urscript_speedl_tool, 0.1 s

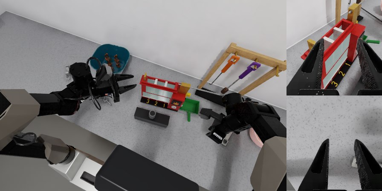R 302 627 108, -16 98 -6, 60 15 79, 33. L -44 448 269, 94 14 31, 31 0 -95, 40. Camera 727, 0 91 42, 100 0 0

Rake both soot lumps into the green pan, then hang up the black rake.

speedl(in_tool([-0.041, 0.004, 0.012, -0.03, -0.28, -0.64]), a=5) # right
rq_move(169) # right
speedl(in_tool([0.000, 0.000, 0.000, 0.00, 0.00, 0.00]), a=5) # left
rq_move(153) # left
